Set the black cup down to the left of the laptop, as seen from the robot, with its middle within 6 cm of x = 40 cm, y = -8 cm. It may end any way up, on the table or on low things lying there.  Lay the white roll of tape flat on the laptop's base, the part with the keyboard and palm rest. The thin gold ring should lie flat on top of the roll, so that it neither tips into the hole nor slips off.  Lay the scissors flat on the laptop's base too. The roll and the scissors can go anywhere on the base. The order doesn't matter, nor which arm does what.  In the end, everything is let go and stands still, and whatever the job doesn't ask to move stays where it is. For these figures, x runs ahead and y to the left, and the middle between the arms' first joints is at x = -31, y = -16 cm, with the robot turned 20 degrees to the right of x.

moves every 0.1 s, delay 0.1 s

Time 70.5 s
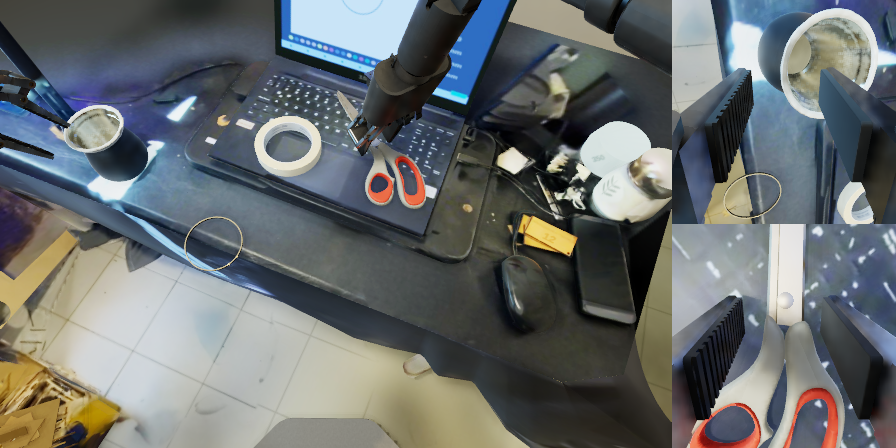C566 R515629343488597521587500549042e576529263 L407606328513595528541469586037e386576243

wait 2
R500494500
R500488500
R500486501
R501486501
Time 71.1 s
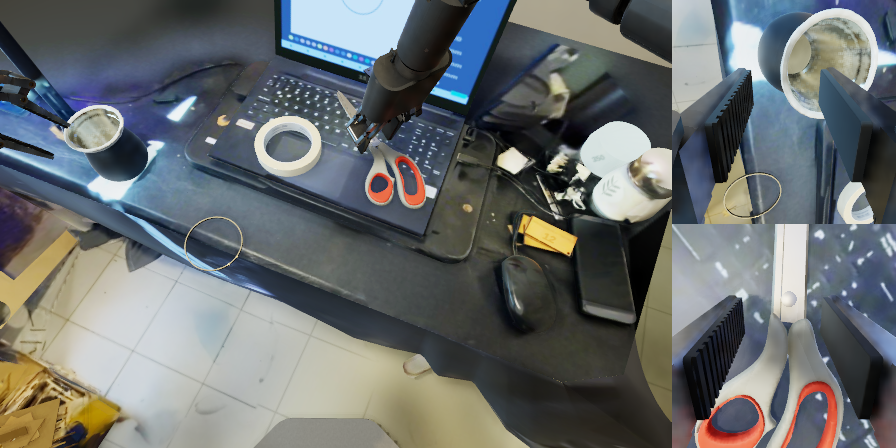C566 R514627342488597521587500550042e576528264 L407606328513595528541469586037e386576243

R501487501
R501493501
R500498501
hold
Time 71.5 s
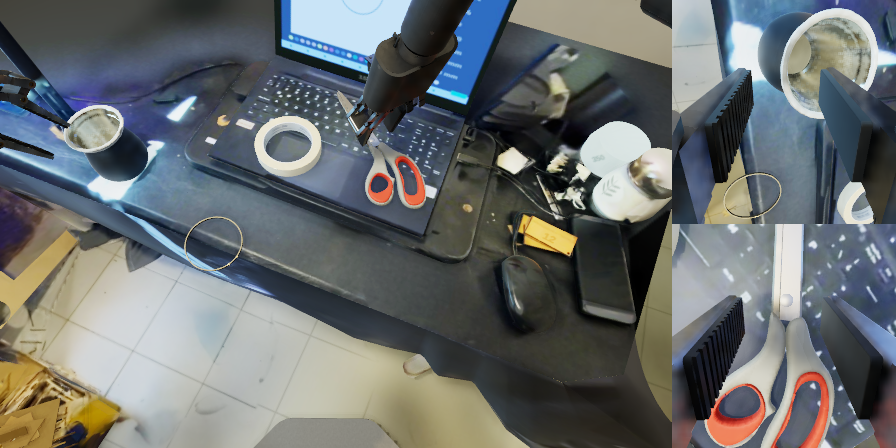C566 R514622343488597521587500550042e578526264 L407606328513595528541469586037e386576243

hold
R502499499e503500500
R506495497e512499502
R512491495e523498503
R518487491500500501500e534497503
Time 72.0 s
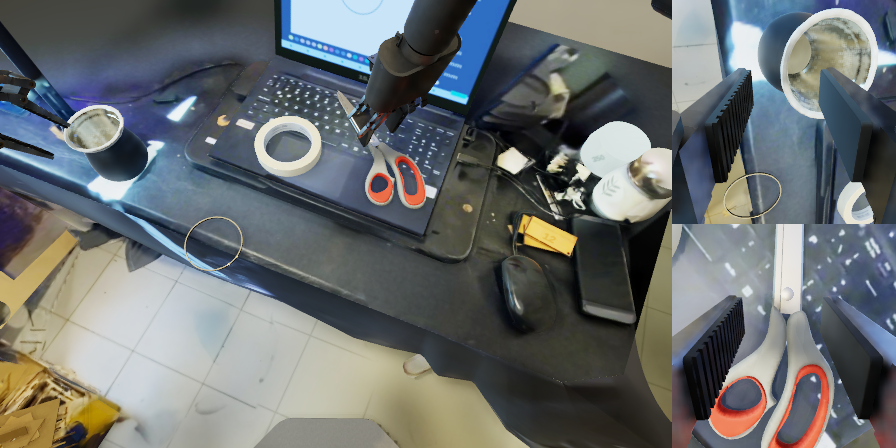C566 R515620341488597521587500550042e581526264 L407606328513595528541469586037e386576243

R524484487e543496502
R530482483e548496499
R532482479e550495497
R534483476e549495494
